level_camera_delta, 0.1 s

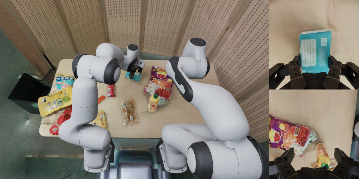R 270 836 520, -2 100 -1, -3 -1 -100, 85. L -1 1113 764, 1 100 3, -34 3 -94, 53. Camera 1151, 1 87 49, 100 -1 0

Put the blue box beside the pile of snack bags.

L493471490497500501460
